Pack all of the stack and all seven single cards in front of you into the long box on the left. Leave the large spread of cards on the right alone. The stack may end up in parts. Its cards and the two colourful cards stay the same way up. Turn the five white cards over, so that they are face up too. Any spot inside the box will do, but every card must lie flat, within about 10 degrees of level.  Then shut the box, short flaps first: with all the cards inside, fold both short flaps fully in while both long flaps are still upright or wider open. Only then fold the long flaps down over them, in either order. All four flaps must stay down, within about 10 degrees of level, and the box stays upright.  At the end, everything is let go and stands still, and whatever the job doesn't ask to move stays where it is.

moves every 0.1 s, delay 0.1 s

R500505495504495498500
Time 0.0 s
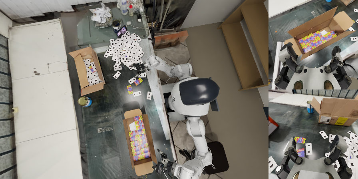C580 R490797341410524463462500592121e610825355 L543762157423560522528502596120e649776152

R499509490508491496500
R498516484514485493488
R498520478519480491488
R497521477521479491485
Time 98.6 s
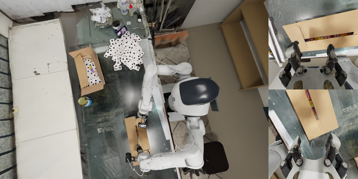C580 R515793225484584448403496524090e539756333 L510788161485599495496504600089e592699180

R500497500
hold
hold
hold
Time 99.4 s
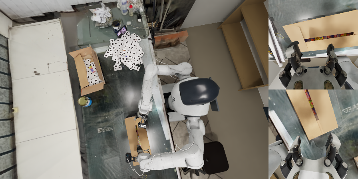C580 R515792225484584448403496524090e539755333 L510788161485599495496504600089e592699180

hold
hold
hold
hold
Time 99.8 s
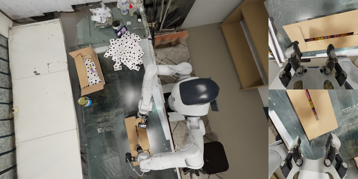C580 R515792225484584448403496523090e539755333 L510788161485599495496504600089e592699180

hold
hold
hold
hold
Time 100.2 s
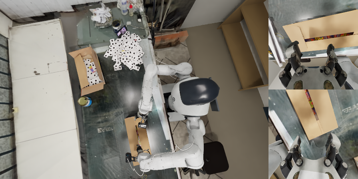C580 R515792225484584448403496523090e539755333 L510788161485599495496504600089e592699180

done
